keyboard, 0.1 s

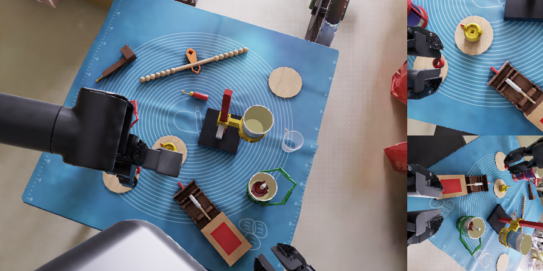R 138 812 -29, -33 75 58, 87 0 50, 21. L -165 881 168, 0 100 0, -21 0 -98, 20. Camera 941, 0 96 28, 100 0 0

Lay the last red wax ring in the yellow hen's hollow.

L> d16 r3 w12 e1 x12
